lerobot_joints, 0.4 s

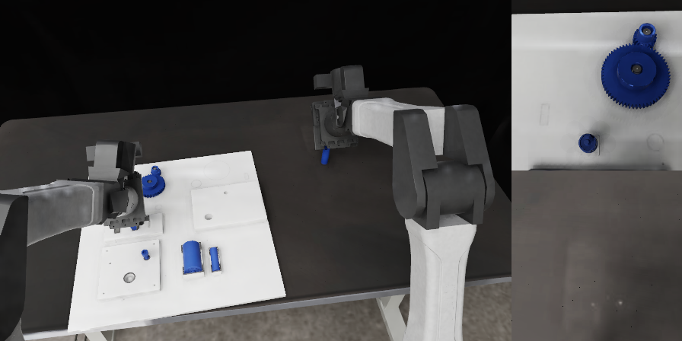R joints -1 122 90 -13 0 0, 537 -253 57, 69 0 -72, -1 -100 -1, 41. L joints -13 102 57 -7 -12 -11, 401 184 36, 64 6 -77, 5 -100 -4, 10. Camera -117 0 707, 68 -9 -73, -14 -99 -1
{"right_j1.pos": -0.5, "right_j2.pos": 122.2, "right_j3.pos": 89.6, "right_j4.pos": -13.4, "right_j5.pos": -0.3, "right_j6.pos": 0.4, "right_grip.pos": 56, "left_j1.pos": -13.4, "left_j2.pos": 101.6, "left_j3.pos": 57.2, "left_j4.pos": -7.5, "left_j5.pos": -11.7, "left_j6.pos": -11.0, "left_grip.pos": 13}

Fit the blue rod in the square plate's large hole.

{"right_j1.pos": -0.3, "right_j2.pos": 123.5, "right_j3.pos": 86.2, "right_j4.pos": -7.6, "right_j5.pos": -0.1, "right_j6.pos": 0.4, "right_grip.pos": 55, "left_j1.pos": -13.5, "left_j2.pos": 103.0, "left_j3.pos": 57.9, "left_j4.pos": -9.3, "left_j5.pos": -11.6, "left_j6.pos": -10.9, "left_grip.pos": 0}
